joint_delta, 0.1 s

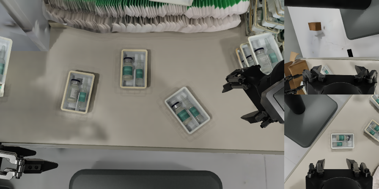R joints 40 37 -98 108 12 -13 -50, 412 -170 136, 5 17 -98, 80 59 14, 60. L joints 130 17 -54 -110 72 -27 -22, 305 178 153, 0 -72 -69, 26 67 -70, 89. Camera 288 -3 714, 23 1 -97, 1 -100 -1

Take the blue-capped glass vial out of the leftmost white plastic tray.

L504633472540609461466500
